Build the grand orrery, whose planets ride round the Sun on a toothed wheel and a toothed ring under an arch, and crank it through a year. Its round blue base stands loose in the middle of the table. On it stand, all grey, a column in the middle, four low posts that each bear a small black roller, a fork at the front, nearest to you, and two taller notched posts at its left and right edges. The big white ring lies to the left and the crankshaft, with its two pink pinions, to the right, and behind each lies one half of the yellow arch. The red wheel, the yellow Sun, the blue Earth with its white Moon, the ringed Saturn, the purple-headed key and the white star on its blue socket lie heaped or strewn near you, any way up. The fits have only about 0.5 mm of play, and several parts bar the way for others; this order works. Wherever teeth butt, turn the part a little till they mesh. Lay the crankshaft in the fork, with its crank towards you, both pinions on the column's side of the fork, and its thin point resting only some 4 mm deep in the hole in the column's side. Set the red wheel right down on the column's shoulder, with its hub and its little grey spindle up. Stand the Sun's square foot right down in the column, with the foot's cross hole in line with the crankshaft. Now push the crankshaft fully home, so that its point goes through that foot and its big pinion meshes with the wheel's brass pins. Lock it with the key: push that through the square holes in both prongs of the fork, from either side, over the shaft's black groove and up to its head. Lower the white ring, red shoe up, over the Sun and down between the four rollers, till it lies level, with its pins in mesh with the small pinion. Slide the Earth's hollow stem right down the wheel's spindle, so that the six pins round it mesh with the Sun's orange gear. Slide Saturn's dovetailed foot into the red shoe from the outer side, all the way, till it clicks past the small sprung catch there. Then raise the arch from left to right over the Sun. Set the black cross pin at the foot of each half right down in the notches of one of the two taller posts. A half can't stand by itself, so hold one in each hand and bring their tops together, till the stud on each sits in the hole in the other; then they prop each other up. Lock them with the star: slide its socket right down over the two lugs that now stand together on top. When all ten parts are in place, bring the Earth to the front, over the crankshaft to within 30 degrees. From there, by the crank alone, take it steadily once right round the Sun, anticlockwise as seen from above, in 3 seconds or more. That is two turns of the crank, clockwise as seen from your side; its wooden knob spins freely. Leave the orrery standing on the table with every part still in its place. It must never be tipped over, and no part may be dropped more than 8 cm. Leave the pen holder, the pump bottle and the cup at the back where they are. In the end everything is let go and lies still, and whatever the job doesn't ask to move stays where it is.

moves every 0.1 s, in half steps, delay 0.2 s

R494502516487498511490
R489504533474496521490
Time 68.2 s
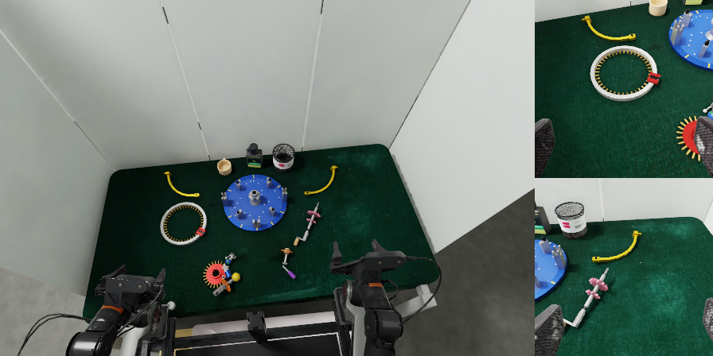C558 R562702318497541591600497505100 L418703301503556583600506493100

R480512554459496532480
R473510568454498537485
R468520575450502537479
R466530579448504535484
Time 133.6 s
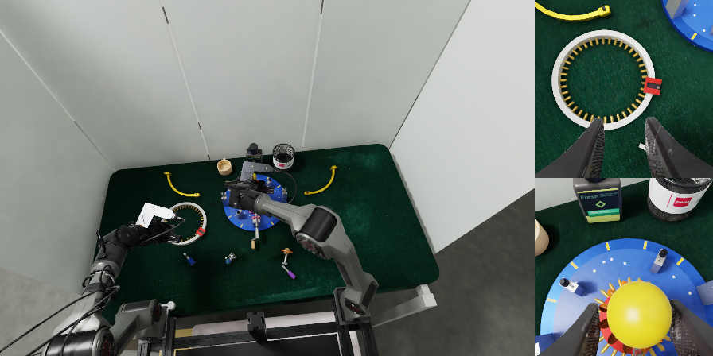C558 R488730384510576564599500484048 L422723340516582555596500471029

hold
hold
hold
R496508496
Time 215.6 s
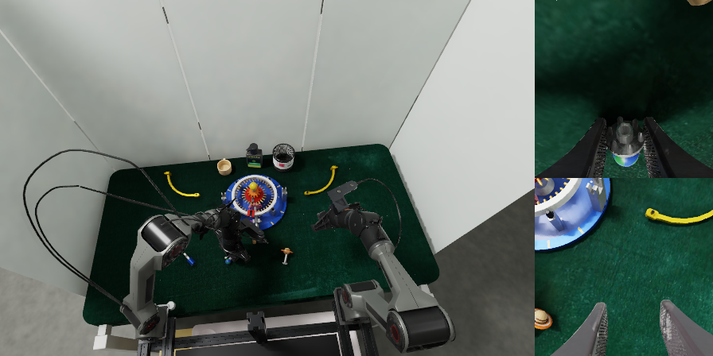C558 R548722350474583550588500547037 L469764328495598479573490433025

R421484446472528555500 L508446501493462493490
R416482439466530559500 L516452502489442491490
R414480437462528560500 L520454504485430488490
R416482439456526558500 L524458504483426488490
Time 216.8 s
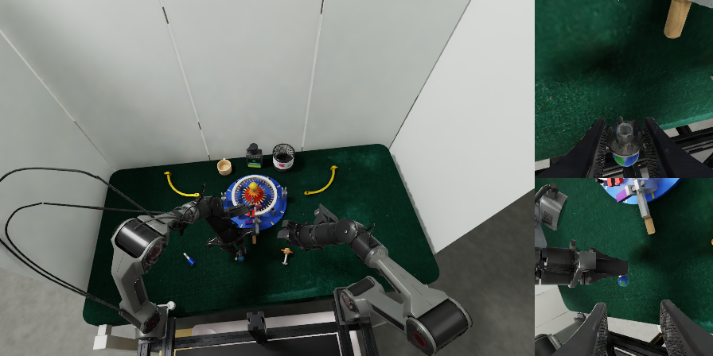C558 R513716327431570518567571479037 L478748326534589468593473523025

R481504504 L524468504463430490490
R494500501 L523468506463430490490
L523466508461432492490
L525466511459432492490
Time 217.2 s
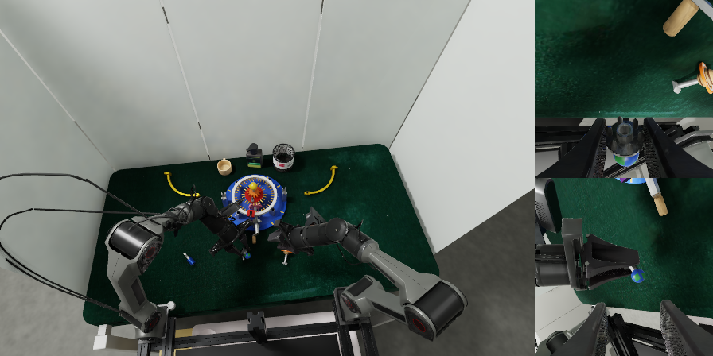C558 R507718325428568514563572472037 L483744326550581468576478562025

L525466511457434490490
L525466509455434489490
L523468508455436489490
L525466509453438489490
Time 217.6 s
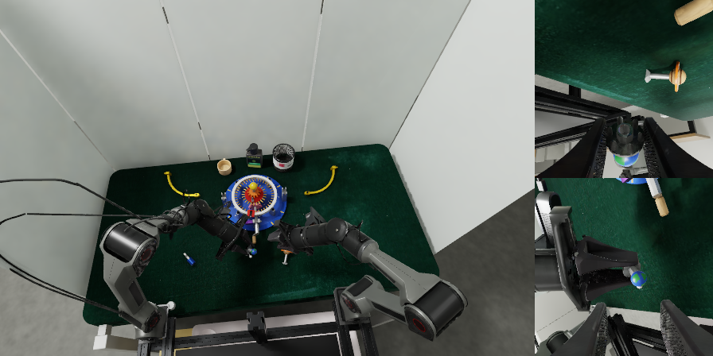C558 R507718326428568514563572472037 L487740325564571471547494588025

L527466507451440489490
L527466507449442489490
L527466507449444489490
L523470506457454490490
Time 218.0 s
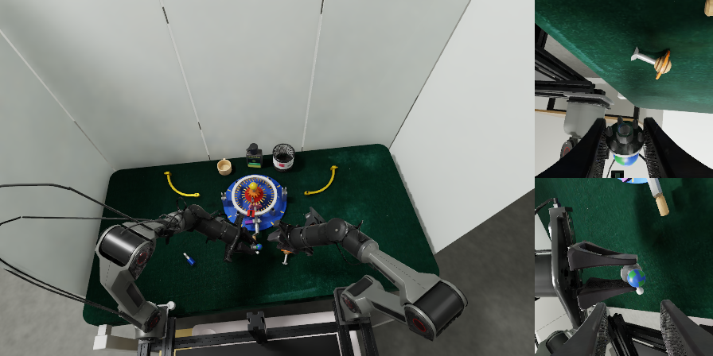C558 R507718325428568514563573473037 L491735326576561478514517598025

L517472506465464490490
L510480505481478492490
L506486503490490495490
L504490502
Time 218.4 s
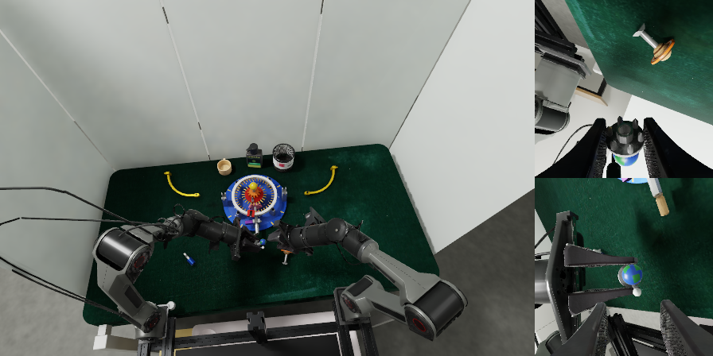C558 R507718325428568514563573473037 L495732326583553485491539592025

L502492502
L502492502
L502492502
L502492502
L502492500
L502494500
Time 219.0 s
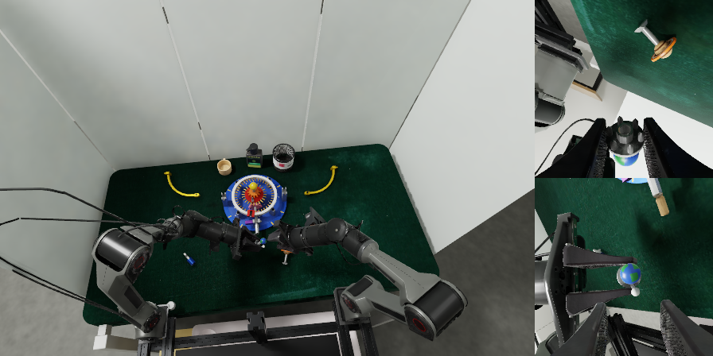C558 R507718325428568514563572473037 L495731326584552486489541591025

L502494500
L502496500
L502496500
hold
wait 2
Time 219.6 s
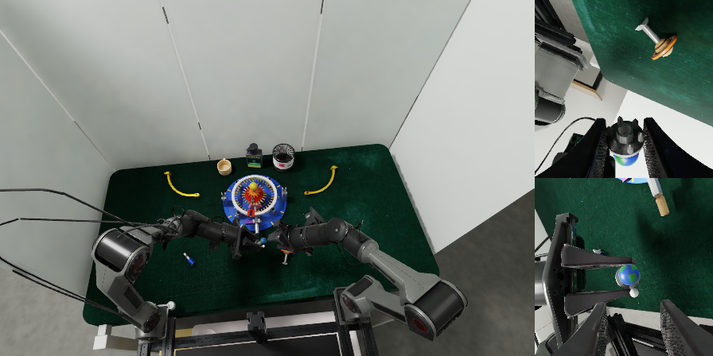C558 R507718325428568514563572473037 L495731326584552486489541591025

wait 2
R485514509498500502500
R472528515498502504500
R466532517499502506500
R468530517
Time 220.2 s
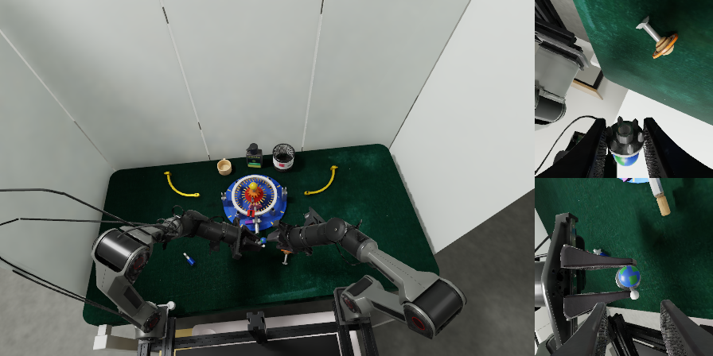C558 R505719326428568514563573472037 L495731326584552486489541591025

R472522513
R475518509
R477518508
R475518506
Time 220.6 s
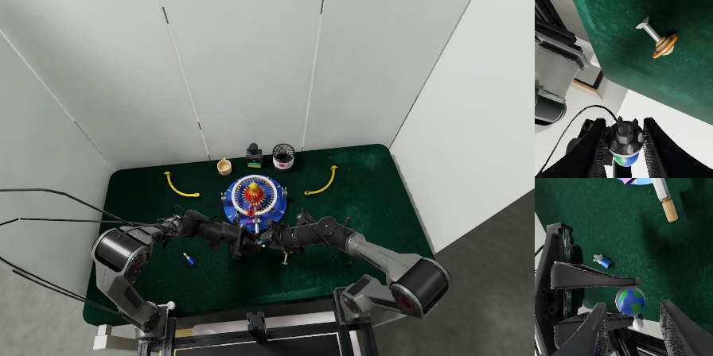C558 R500725328427567514561573471037 L495731326584552486489541591025

R483510504
R492502503
R496498502
R496496500
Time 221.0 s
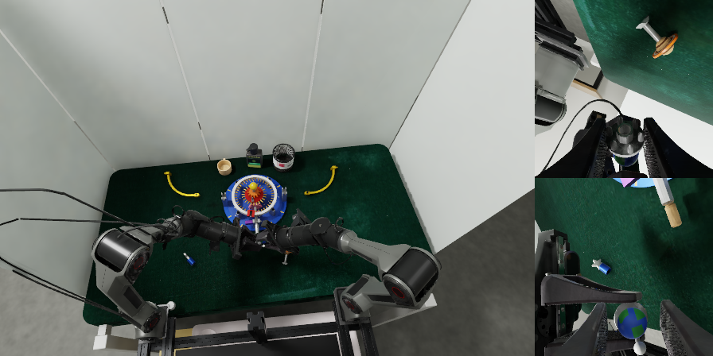C558 R497728329427567515561573471037 L495731326584552486489541591025

R498496500
hold
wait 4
R498498500500500502472
R498498500500500502472
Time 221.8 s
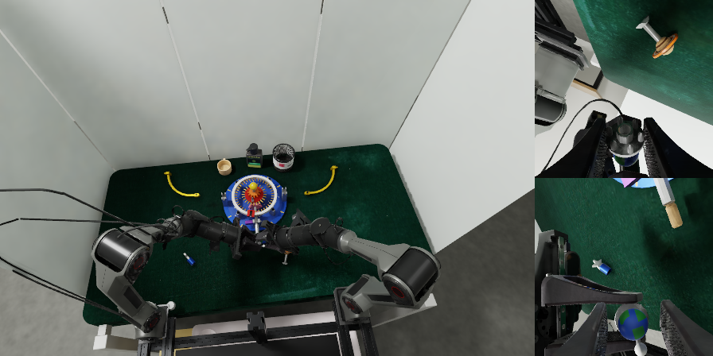C558 R497728329427567515561573471037 L495731326584552486489541591025

R498498500500500502485
R500500500498498502491
R500500498498498500491
R498498498500498500491
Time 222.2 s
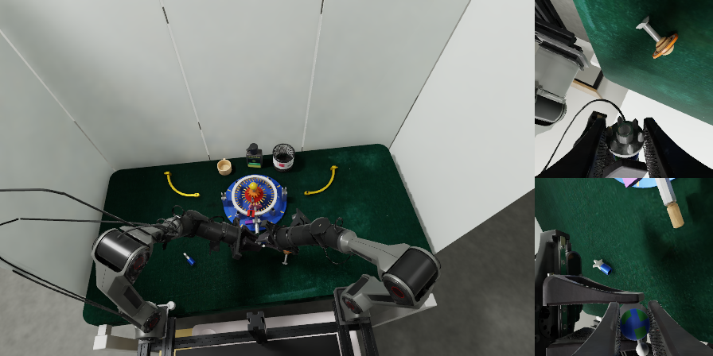C558 R497728329427566515561574471019 L495731326584552486489541591025

hold
hold
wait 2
L500500500500500500519
L500500500500500500519
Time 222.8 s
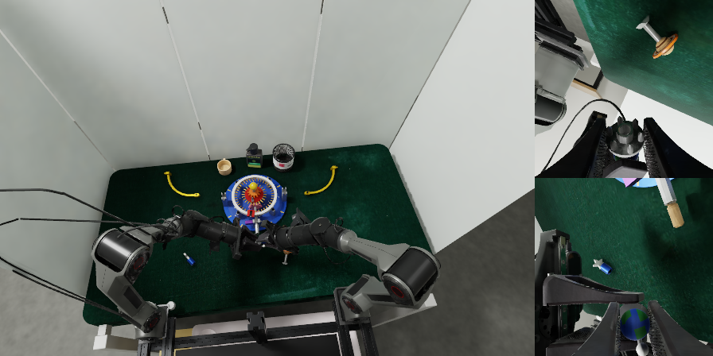C558 R497728329427566515561574471019 L495731326584552486489541590025

L500500500500500500512
hold
hold
hold
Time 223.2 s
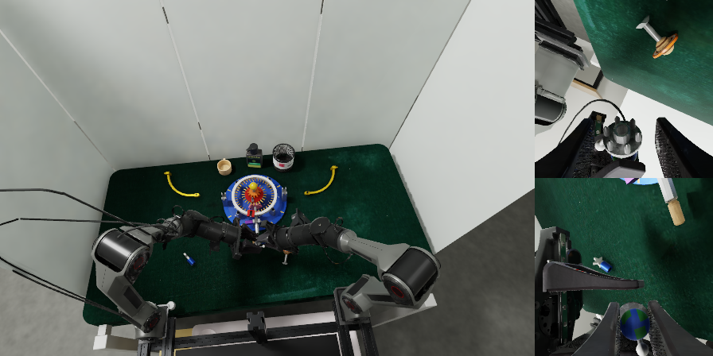C558 R497728329427566514561574471019 L495730326585552486489541590043

L481492504
L465482508
L451476509
L443476506
L447480503
L452484501
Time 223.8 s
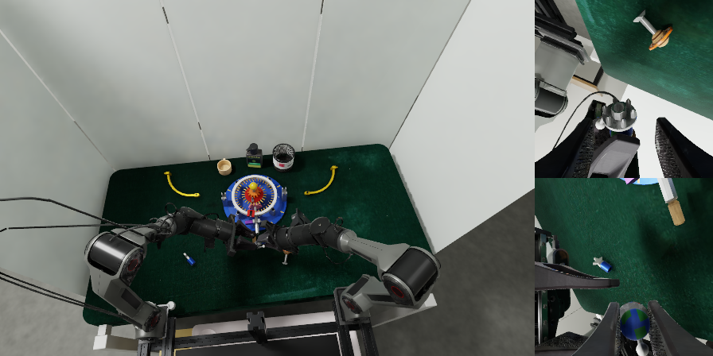C558 R497728329427566514561574471019 L490727328585551487489541591043

L470492499
L484498496
L492502497
L496504498
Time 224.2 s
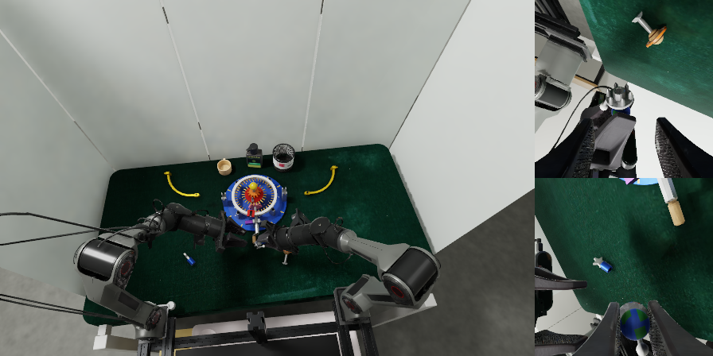C558 R497728329427566514561574471019 L484723329585551487490541591043

L496504500
L496504500
L496504500
hold
hold
